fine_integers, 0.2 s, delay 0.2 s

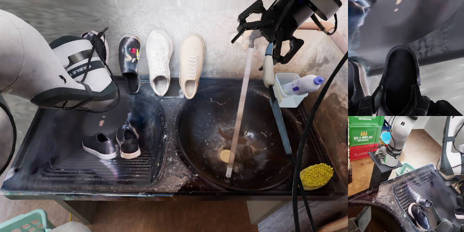R 432 -173 373, -40 68 -62, 60 70 38, 89. L 616 295 132, 73 -4 -68, 19 97 15, 54. Camera -2 7 707, 61 -2 -79, -1 -100 2
43162,-17267,37297,-6176,-22900,-8050,8920,61633,29478,13212,2995,22997,757,5426

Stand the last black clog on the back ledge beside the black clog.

43069,-17252,37251,-6177,-22876,-8051,8901,62953,28954,12713,1014,23032,700,1464
